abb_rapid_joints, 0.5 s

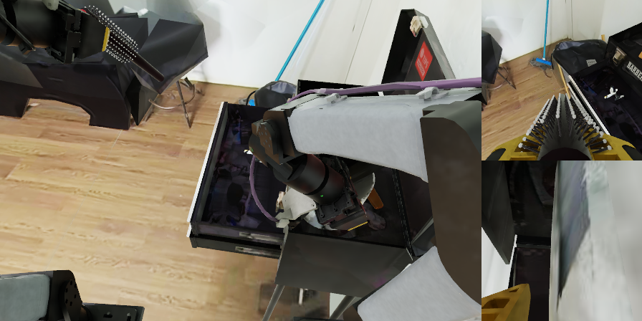R joints 32 89 51 -70 39 -62, 210 -222 99, 13 -67 -73, 98 18 1, 43. L joints 8 70 75 -41 30 27, 349 197 329, 76 -40 -51, -51 -85 -9, 13. Camera -81 -46 571, 62 4 -78, 6 -100 0
T_ROB_R: MoveAbsJ [32.3,89.2,51.2,-70.5,39.3,-61.5], vmax, fine, tool0;
T_ROB_R: g_MoveTo 42.8;
T_ROB_L: MoveAbsJ [8.2,69.6,74.5,-41.5,30.3,26.8], vmax, fine, tool0;
T_ROB_L: g_MoveTo 12.7;

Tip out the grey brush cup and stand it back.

T_ROB_R: MoveAbsJ [32.2,89.4,51.8,-71.8,39.0,-61.2], vmax, fine, tool0;
T_ROB_R: g_MoveTo 0.0;
T_ROB_L: g_MoveTo 0.0;
